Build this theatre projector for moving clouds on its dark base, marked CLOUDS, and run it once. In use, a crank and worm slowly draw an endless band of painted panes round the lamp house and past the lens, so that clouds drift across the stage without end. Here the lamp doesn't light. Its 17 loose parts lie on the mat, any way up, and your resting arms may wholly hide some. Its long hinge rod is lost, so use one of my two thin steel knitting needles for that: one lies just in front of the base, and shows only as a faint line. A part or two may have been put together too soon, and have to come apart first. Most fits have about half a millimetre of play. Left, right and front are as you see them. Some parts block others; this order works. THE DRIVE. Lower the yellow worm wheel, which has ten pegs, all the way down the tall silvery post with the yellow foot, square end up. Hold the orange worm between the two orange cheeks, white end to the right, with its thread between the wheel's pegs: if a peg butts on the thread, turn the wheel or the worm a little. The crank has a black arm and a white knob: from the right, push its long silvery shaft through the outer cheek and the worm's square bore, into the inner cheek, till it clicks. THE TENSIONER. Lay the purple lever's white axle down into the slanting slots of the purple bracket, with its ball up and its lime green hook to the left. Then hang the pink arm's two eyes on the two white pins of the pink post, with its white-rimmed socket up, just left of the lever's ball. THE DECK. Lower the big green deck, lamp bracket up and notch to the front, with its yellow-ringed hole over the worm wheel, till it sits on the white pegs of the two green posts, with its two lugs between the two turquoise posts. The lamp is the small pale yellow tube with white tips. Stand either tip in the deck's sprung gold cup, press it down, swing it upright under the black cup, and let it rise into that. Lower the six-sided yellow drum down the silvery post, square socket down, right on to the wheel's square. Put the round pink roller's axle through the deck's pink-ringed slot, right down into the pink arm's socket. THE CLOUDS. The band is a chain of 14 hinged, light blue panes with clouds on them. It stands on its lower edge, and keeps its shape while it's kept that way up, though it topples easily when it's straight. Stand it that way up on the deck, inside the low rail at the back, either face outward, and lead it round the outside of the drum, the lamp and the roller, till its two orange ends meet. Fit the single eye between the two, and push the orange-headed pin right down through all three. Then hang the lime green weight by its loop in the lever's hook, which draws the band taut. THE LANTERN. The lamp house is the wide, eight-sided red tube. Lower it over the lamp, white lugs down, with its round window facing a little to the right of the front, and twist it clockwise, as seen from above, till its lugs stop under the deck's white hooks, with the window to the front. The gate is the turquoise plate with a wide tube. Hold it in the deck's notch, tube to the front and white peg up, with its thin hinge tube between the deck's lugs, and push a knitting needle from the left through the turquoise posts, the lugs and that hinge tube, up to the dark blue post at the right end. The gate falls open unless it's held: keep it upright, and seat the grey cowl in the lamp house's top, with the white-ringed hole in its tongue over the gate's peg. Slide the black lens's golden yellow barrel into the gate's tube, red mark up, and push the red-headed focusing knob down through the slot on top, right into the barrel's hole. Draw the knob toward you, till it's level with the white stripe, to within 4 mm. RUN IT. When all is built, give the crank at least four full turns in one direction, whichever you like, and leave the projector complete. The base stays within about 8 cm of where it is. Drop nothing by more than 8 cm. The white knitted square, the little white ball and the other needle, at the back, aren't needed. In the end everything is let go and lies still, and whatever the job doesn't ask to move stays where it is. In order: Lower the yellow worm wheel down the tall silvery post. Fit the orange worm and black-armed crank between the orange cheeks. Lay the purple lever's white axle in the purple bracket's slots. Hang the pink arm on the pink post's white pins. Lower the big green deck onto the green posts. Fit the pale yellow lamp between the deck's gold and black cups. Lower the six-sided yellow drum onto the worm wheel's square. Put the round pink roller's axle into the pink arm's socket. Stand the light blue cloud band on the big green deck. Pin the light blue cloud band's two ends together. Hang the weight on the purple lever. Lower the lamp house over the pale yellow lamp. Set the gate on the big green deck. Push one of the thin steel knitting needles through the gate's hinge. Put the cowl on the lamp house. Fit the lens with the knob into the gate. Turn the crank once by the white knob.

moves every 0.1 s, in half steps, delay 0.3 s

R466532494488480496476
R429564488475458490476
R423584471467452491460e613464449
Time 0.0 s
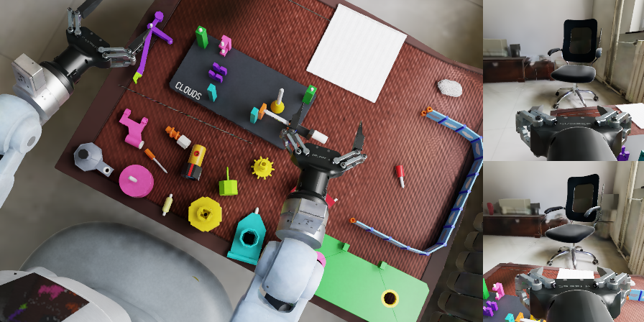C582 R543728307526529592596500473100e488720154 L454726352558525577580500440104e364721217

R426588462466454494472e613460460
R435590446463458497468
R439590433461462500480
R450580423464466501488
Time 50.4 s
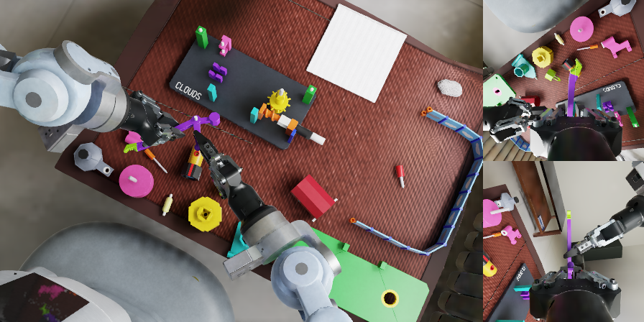C582 R482723294443520580501403525011e558673158 L477728296543590501452522585021e355650311

L476450498
R522524541477516507491 L480442503
R542546584455534511491 L486452503e482456496
R539540599449534513491 L492474501e494462500
R531538595446530516491 L499492503
R527538588442526515490
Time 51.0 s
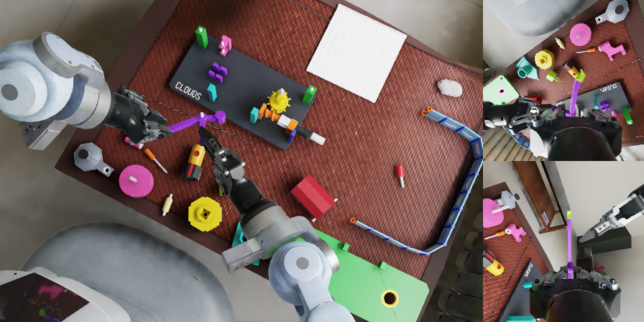C582 R487731305455537581512412546011e557678166 L472718295543590501452522585021e352645310

R519536585440522516490
R511532581441518518490e472536641 Le505476502
R509530580441518518490e465520652 Le505470502
R505534577439516519490
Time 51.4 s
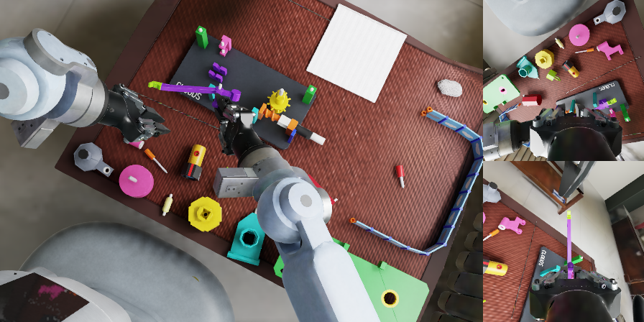C582 R490741321461566564532444577011e553687188 L472718295543590501452522585021e351641310

R498540575438514521490
R499576560451512516490
R504606545464512511490 Le505472502
R508580514477508507490 Le505472502
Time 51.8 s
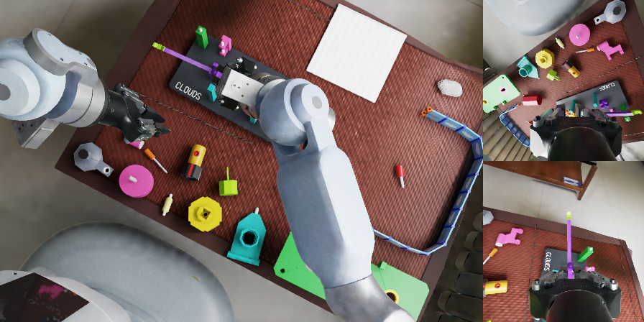C582 R487749335454581535545487588011e544689216 L472718295543590501452522585021e351638310

R510526505492504501490 L497498503
R510502503
hold
hold
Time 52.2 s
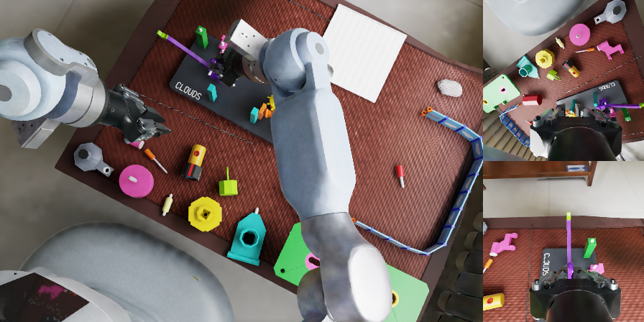C582 R487761339452583527549500587011e537689229 L472718295543590501452522585021e352636310

hold
hold
hold
hold
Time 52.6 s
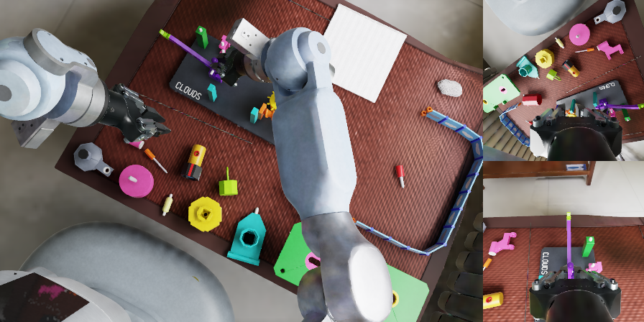C582 R488761339452584526549500587011e537689229 L472718296543590501452522585021e352636310

hold
R500496500501498504490
R498494501504498505490
R502502499
R501510497
R501512497
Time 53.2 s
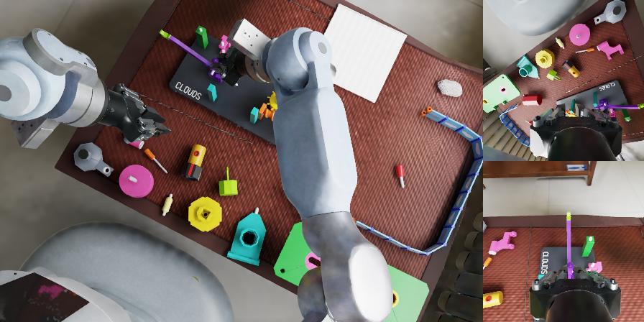C582 R488761339451583527548500588011e537689229 L472718295543590501452522585021e352636310

R504512499
R504512499
R502508499
hold
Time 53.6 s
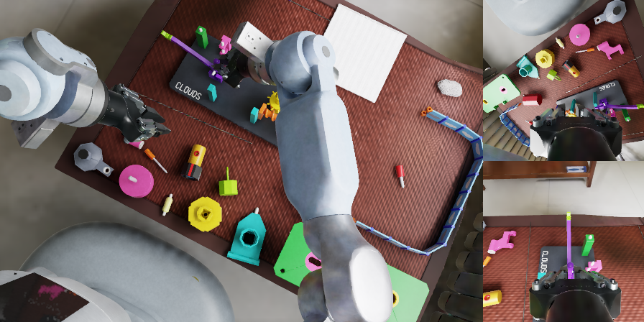C582 R488763339450582527548500588011e537689228 L472718295543590501452522585021e352636310

hold
hold
hold
hold
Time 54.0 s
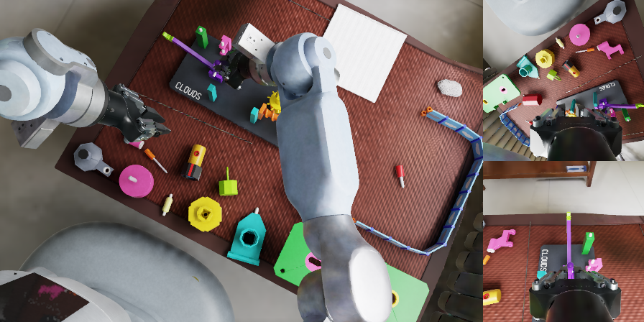C582 R489763338450582527548500588011e537690228 L472718295543590501452522585021e352636310

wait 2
R500500500503500501490
R504506499
R505510496
R505512496
R505514496
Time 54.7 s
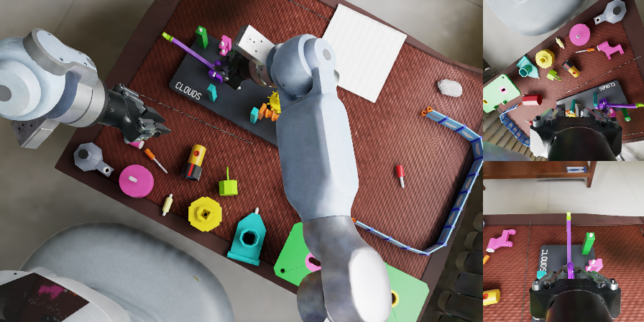C582 R489764338450582528548499588011e537690227 L472718295543590501452522585021e352636310

R507516495
R506512498
R504506499
hold
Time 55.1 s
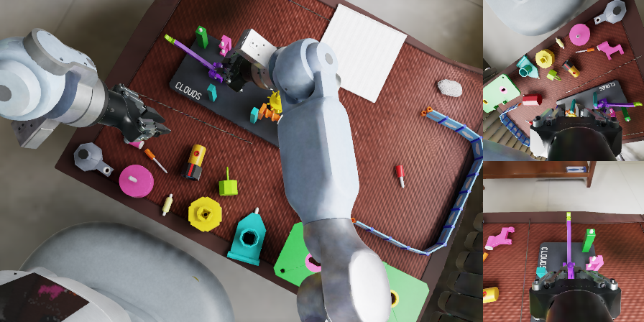C582 R490766338450582528548499588011e537691227 L472718295543590501452522585021e352636310

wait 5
R502502499500500500516 L475546514509522512505
R502502499500500500516 L450590527517546523505
R510476492500500500513 L437614530515552529508
R518448487 L437612530515552529506
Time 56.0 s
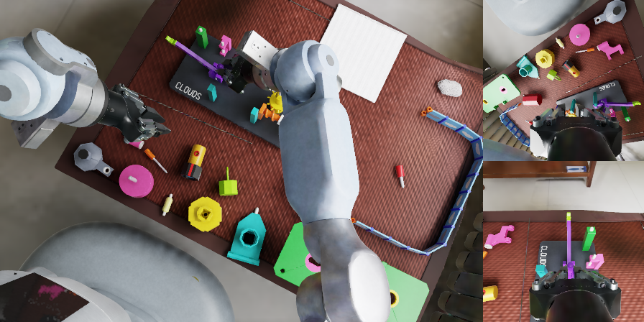C582 R490767338450582528548499588013e538691226 L470720297541591501458518589023e354634311

R515450494 L430608546516552530508
R505464502 L430610541511554530506e580460519
R495484498 L430610541509554529505
R499492498 L433608538506556528500
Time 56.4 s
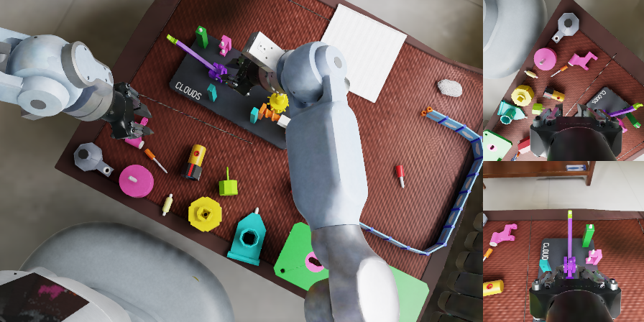C582 R494761336450582528548499588025e540689224 L457746303521598498501502600033e365627314

R498494501 L440598533503550525500e609484510
R498494501 L447590529501542521500e614486506
R496494501 L466548528503524514500
R496494501 L485514516502504506500
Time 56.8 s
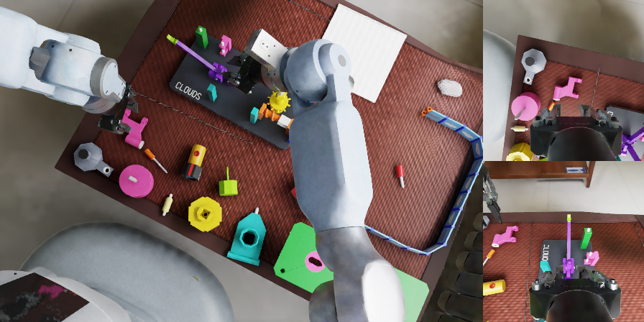C582 R494760336450582528548499588025e541689224 L447765308505600496536502593036e380623316

R498496501 L500502504
hold
hold
hold
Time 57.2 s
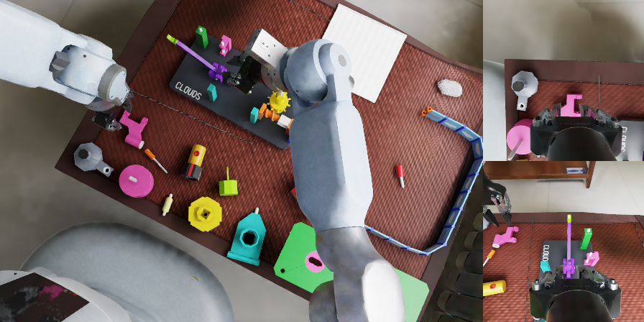C582 R493759336450582528548499588025e541689224 L442770311499600497545503589036e391623317

L503520501
L500538500501500502500
L499538496e541516502
L501530497e542506499
L498520505
L497516503
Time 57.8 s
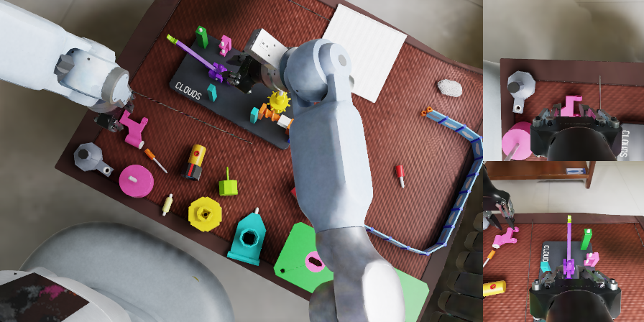C582 R493759336450582528548499588025e541689224 L443776311498600497545503589036e394625317

L498510501501502502464
L500504500500502500464e513498500
L500502500500500500476
L498500501501500502485
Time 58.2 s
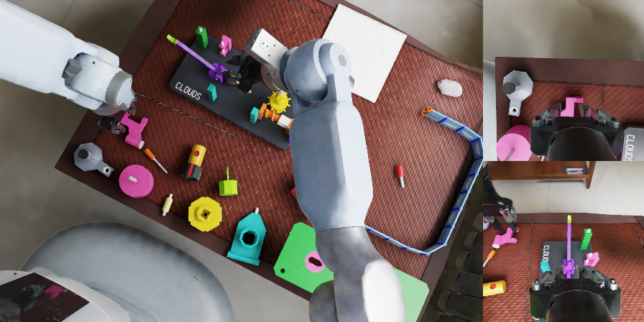C582 R493759336450582528548499588025e541689224 L443779311498600498545503589025e397626317

L498500501501500502485
L498500501500500500485
L498482501
L498462501
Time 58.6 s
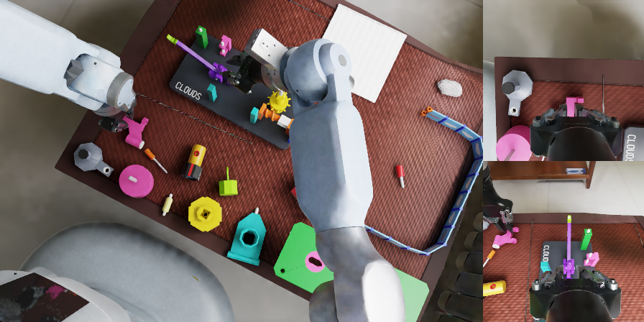C582 R493759336450582528548499588025e541689224 L443779311498600498545503589016e398624317

L501450502
L502448499e504446488
L501468497e509462490
L501488502
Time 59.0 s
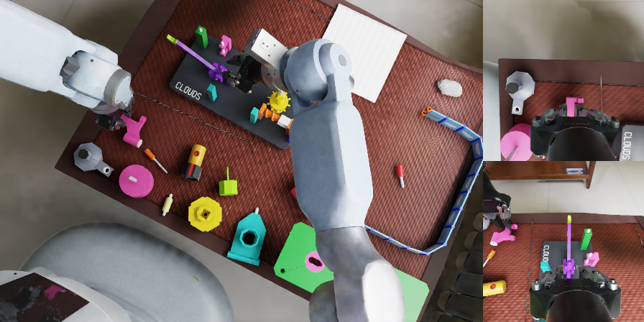C582 R493759336450582528548499588025e541689224 L442773312498600498545503589016e398621316

hold
hold
hold
hold
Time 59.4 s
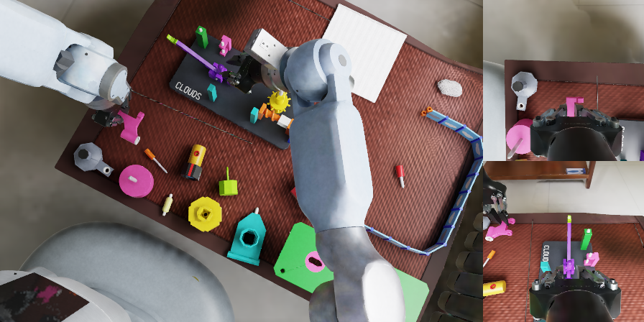C582 R493759336450582528548499588025e543690218 L442769312498600498545503589016e395614315

hold
R522470466508514522500 L537462484500502483490
R544440430517526545500 L570424470501504463490
R563438406515536550500 L585404466502504454490
R538430409513536551500 L583404460501504457490
R523424412506538551500 L584404462501504457490
R519426414498542552500 L587402463503504456490
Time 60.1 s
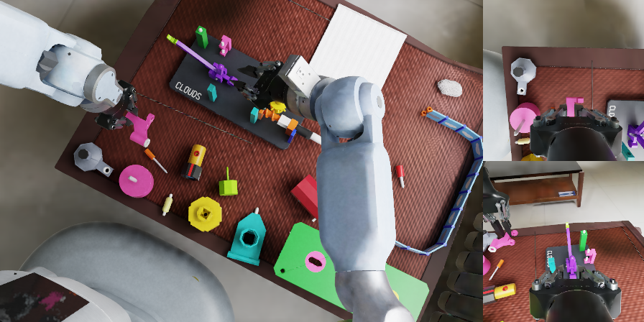C582 R502748325437563545562506578025e547693201 L453757307518598499546493588016e388610313

R497432418487542552500 L584404462503502456490
R483442421480542548500 L583404460503504456490
R457448426471538543500 L560430471503502467490
R439458429462536542500e463490401 L540454481500502478490
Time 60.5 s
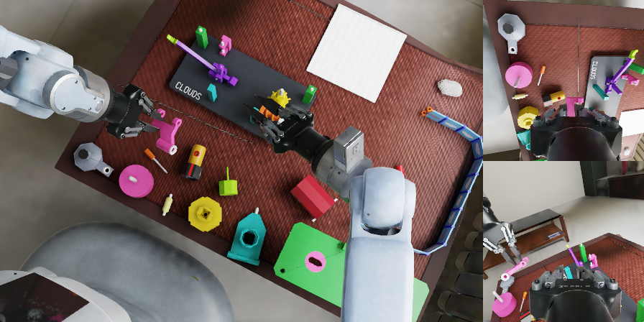C582 R507732309435538566576534555025e545696169 L471738300548588499544477587016e374607311

R411462435457530540500e490470427 L519478489500500489490
R393474436451524534500 L506492498
R414482453465514522500
R442486471481506511500e519474493
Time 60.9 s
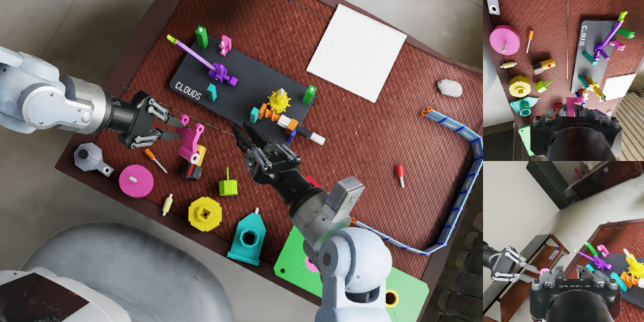C582 R495723294445539574568572513025e539694149 L480728296563578500540468586016e368607310

R478496487491502505500e526472501
R491502493
R497504499
R499504498
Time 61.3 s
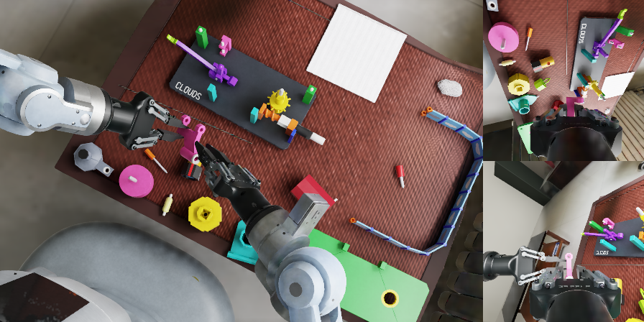C582 R486720289445544571562578500025e541691145 L480728296563578500540468586016e368607310

R499504498
R499504498
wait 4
R493508509
R485514518
R486512520e521494526
R493506515e536474521
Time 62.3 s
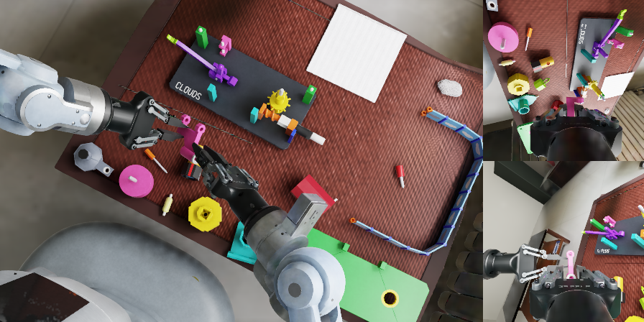C582 R484722290445544570562578500025e542690147 L480728296563578500540468586016e368607310

R495506510
R492504512
R492504512e522484518
R495502510e530472518
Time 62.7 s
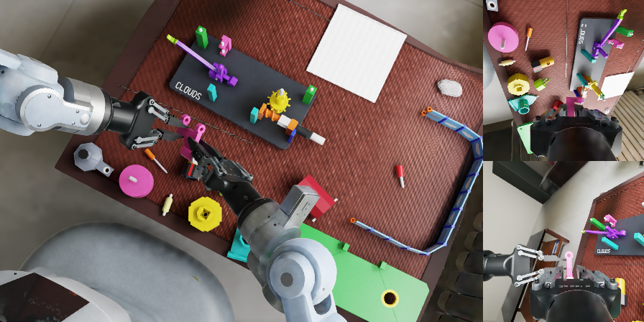C582 R482724293444544570562578500025e545689150 L480728296563578500540468586016e368607310

R496504508
R493504511
R495500508502500499475e511492513
R500498504502500499475e514486508
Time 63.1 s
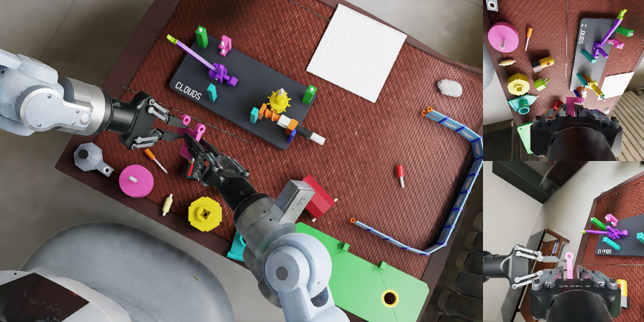C582 R481725294444544570562578500025e548687153 L480728296563578500540468586016e368607310

R501498502502500499485
R501498502500500500491
R501498502500500500491
R501498502500500500491
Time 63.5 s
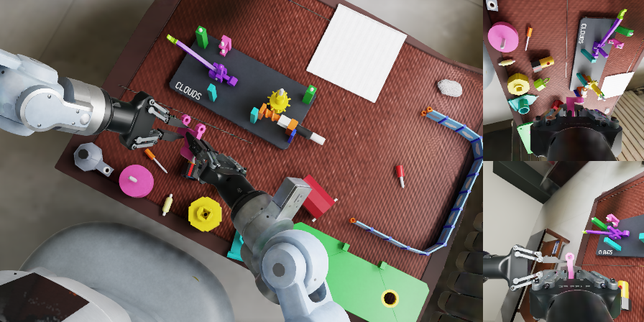C582 R481725295445544571563578500010e549686155 L480728296563578500540468586016e368607310

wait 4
L500500500500500500514
L500500500501500502512
L500500500501500502510
hold
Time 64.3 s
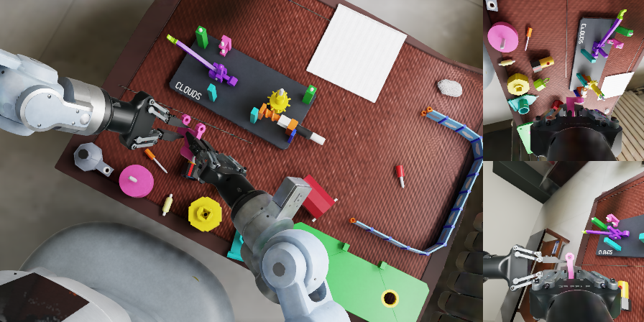C582 R481725295445544570563578500010e549686155 L480728296563578500540468586017e368607310

hold
hold
hold
L483478500
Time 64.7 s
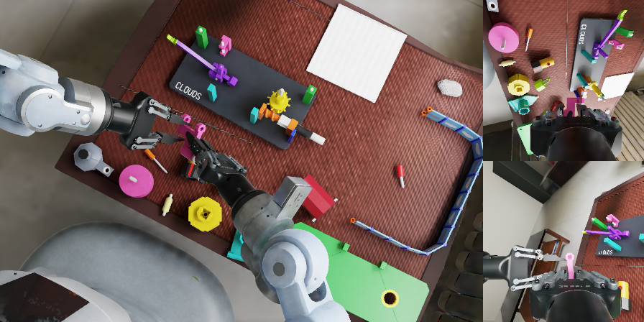C582 R481725295445544570563578500010e549687156 L480728296562578500540468586027e366606309

L466456500
R508532540482508496491e503522554 L446464522
R515564580463518493491e498552614 L436480539
R516570599459512483491 L425510569500496504500
R518572598457504478491 L422530589500496504500
R524570604458500469491 L416540602500496504500e445526480
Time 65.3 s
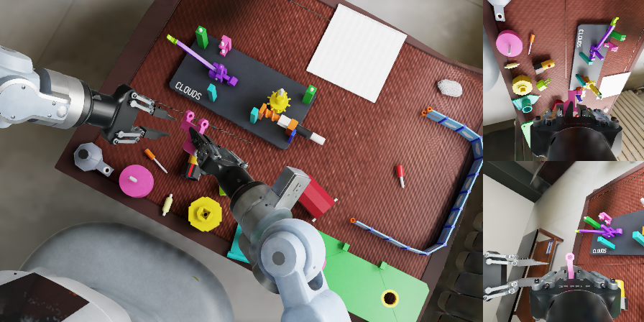C582 R483735305452559565565573481010e548692172 L469721300562579499541469586027e354604303

R526574603459496460491e486470706 L416542600500494506500
R523572600463494448491e473446707 L418542601500494506500
R532574597466494438491 L417542597500496504500
R522568586473496440491 L438532574501494504500
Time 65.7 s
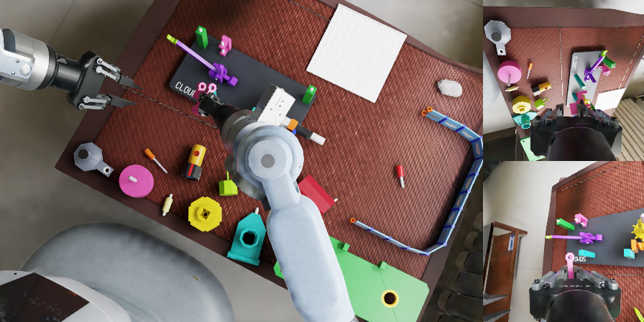C582 R486750325470586542581546463010e540695209 L453728318559581500541470586027e344607299

R524564576477498440491e402442650 L459522545500494504500
R517540539485500465491e444456585 L484508515
R522510513495502487491 L491506505e493508498
R523506498 L495504498e493508498
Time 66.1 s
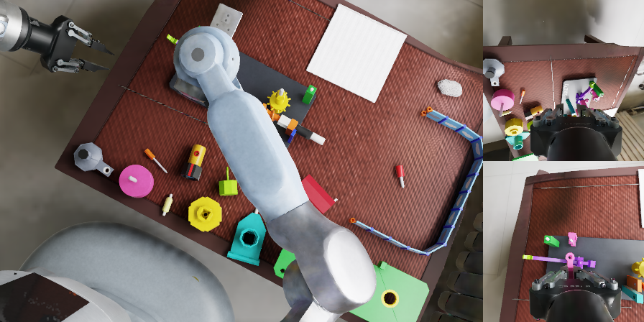C582 R487762341506597525592504462010e530687238 L443733331557582501540471587027e341609298

R506502498 L497504499
hold
hold
hold
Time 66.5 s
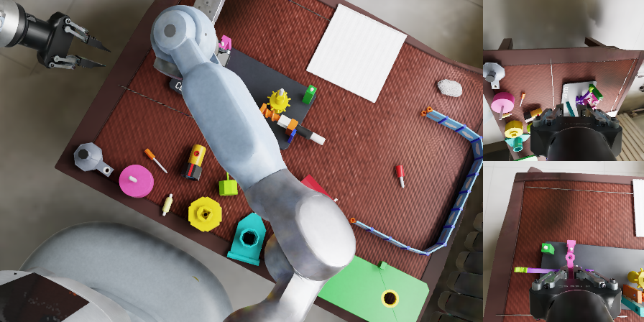C582 R490763342509597523592501460010e525684244 L442734331557582501540472587027e341610298

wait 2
R501502497497500499491
R504502505e508468516
R507502512e510456522
R515500516
R515500516
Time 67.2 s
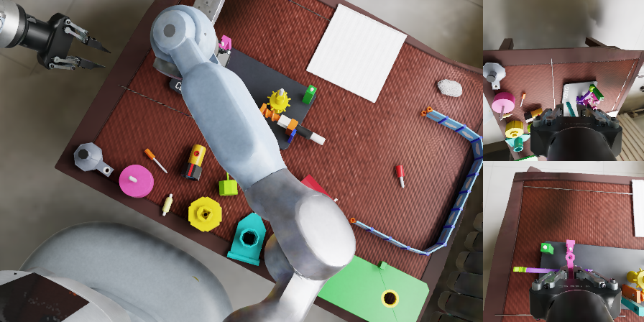C582 R490763342510597523592500461010e526682246 L442734331557582501540472587027e341610298

R507506512
R502510512e503464518
R500514506e507460519
R504514500
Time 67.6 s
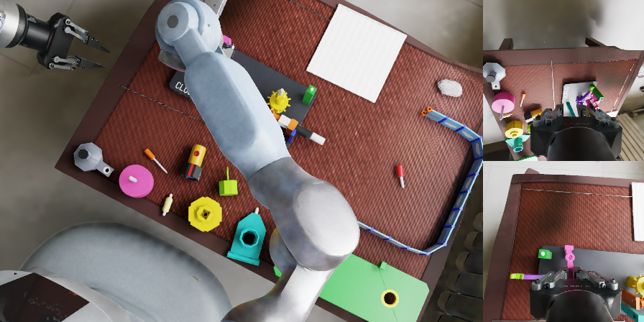C582 R492764345510597522592500460010e526676249 L442734331557582501540472587027e341610298

R500510500
R500512500
R500514500e499482509
R500514500e502478510
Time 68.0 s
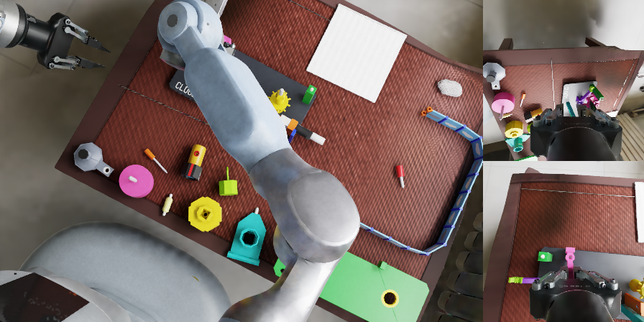C582 R492766345510597523592500461010e527673251 L442734331557582501540472587027e341610298

R500504500
hold
hold
hold
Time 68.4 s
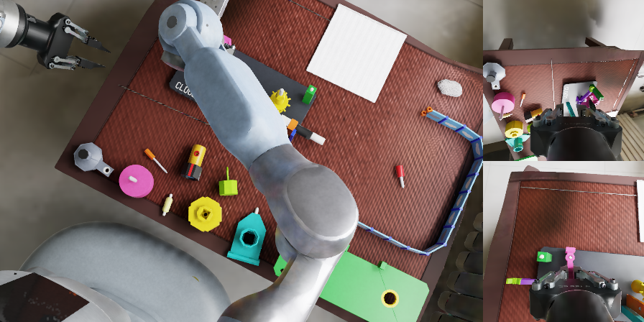C582 R492768345510597523592499461010e526671252 L442734331557582501540472587027e341610298

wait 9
R500504500500500500516
R500504500500500500516
R499502498500500500513
hold
hold
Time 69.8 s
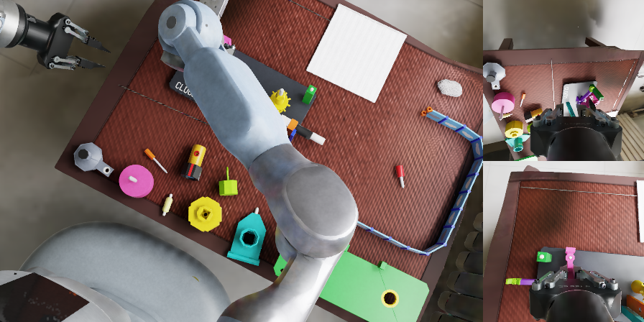C582 R493768345511597522592499461021e526671252 L442734331557582501540472587027e341610298

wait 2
R497472497
R495444491
R479414506515506524500
R463404514528512545500
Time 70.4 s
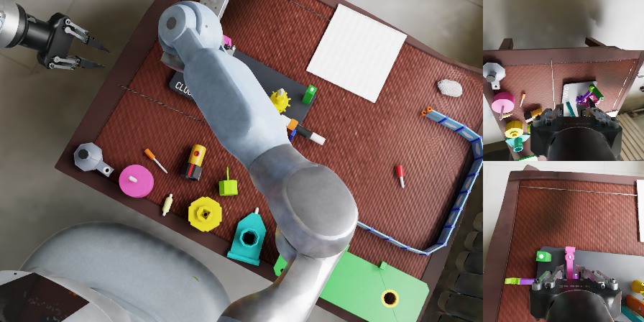C582 R492767344511597522592499461024e529670250 L442734331557582501540472587027e341610298

R474408504531516555500
R464416494533514558500
R482432470534514558506
R493442453535512559506
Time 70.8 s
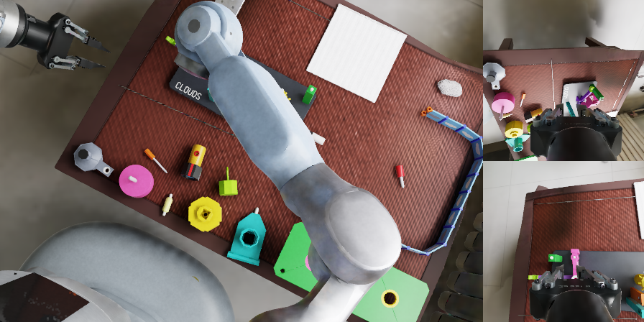C582 R488749346487592538584530455024e541669238 L442734331557582501540472587027e341610298

R503468418532510556506
R505486393529512555500
R498506375521508550500
R494518370516506543500
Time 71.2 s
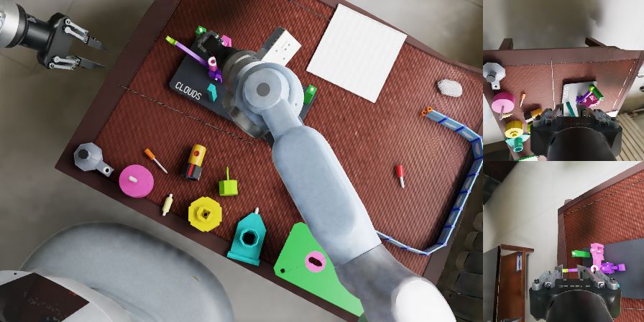C582 R487737338457566562557573462030e556675210 L442734331557582501540472587027e341610298

R493518372512506538500e498504368
R492526371507506536500e492498381
R493520374506506534505
R497520373503506531505
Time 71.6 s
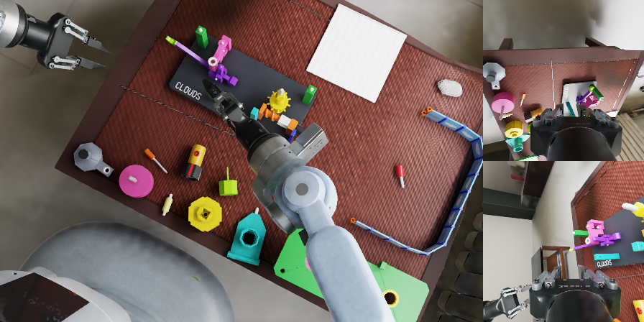C582 R487738313444539573527592472031e560677179 L442734331557582501540472587027e341610298

R499518372500508530505
R498516370500510530500
R505514370500512530500
R509512371500512530500
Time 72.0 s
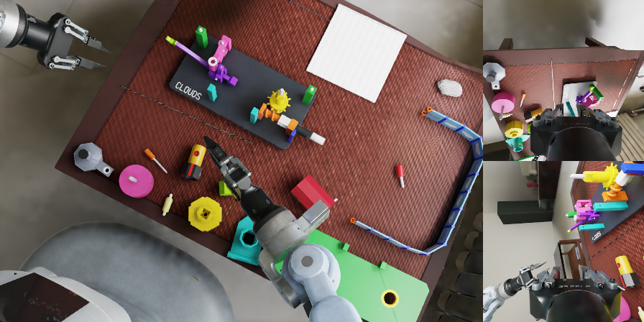C582 R487741287440521577503597476036e559672160 L442734331557582501540472587027e341610298

R519512373499514526500e490470450
R526512375498518524500e489472455
R536510380500520522505
R540514380499522520505
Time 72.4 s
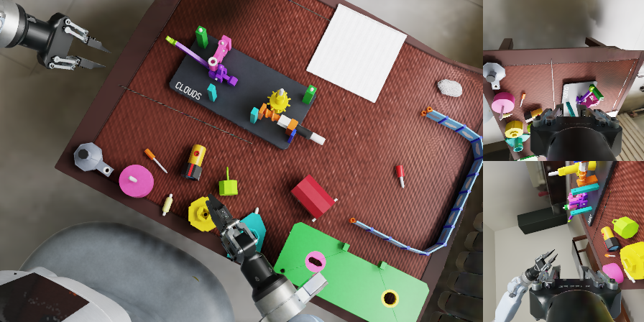C582 R490741258446505584477595480037e558664148 L442734331557582501540472587027e341610298

R554520383500526513500
R563524389500530506500
R577536405500534496500
R586544416502536489500
